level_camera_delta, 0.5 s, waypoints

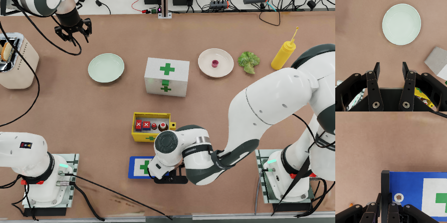R 27 998 222, 9 100 1, -100 9 2, 14. L -366 741 689, 0 100 0, 94 0 35, 49. Camera 1070, 0 90 44, 100 0 0

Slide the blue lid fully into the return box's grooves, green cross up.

R537393528499501506486 L500500500500500500501
